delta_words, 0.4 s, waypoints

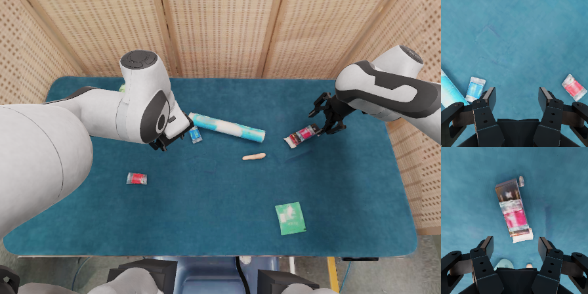R 350 735 389, -33 94 -7, 23 1 -97, 60. L -140 682 293, 3 100 -9, -75 -4 -66, 56. Camera 846, 2 93 37, 100 -2 0

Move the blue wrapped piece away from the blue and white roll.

R left 4 up 14 tipnear 2 cw 4 tipleft 6 open 1 L right 50 down 70 away 60 tipnear 1 cw 23 tipright 3 close 1
